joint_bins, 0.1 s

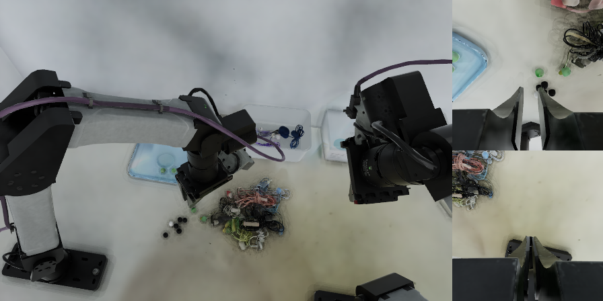R joints 27 57 65 -74 5 11, 162 -235 201, 39 11 -91, 26 -97 0, 4. L joints -53 110 75 -56 0 -5, 178 65 39, -2 2 -100, -74 -67 0, 17. Camera -107 -58 715, 53 8 -85, 16 -99 0

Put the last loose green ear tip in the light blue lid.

128 128 128 128 128 128 0 128 129 127 130 128 128 49
